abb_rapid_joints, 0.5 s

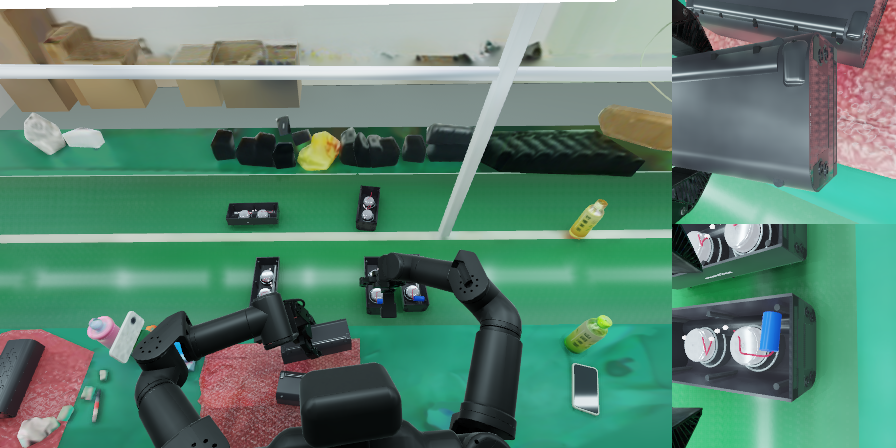R joints 78 -154 -46 -75 28 -17 36, 593 -172 92, 39 -4 -92, 6 100 -2, 108. L joints -71 40 -81 -116 -133 -70 25, 393 60 106, 5 -33 -94, 99 14 0, 89. Camera -59 16 1244, 63 -4 -77, -7 -100 -1
T_ROB_R: MoveAbsJ [78.5,-153.6,-45.5,-75.3,28.0,-16.8,35.8], vmax, fine, tool0;
T_ROB_R: g_MoveTo 108.0;
T_ROB_L: MoveAbsJ [-70.6,40.2,-81.4,-116.2,-133.0,-69.9,24.8], vmax, fine, tool0;
T_ROB_L: g_MoveTo 89.3;

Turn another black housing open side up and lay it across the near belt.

T_ROB_R: g_MoveTo 107.7;
T_ROB_L: MoveAbsJ [-70.9,40.2,-81.2,-116.3,-132.9,-69.8,24.8], vmax, fine, tool0;
T_ROB_L: g_MoveTo 48.8;
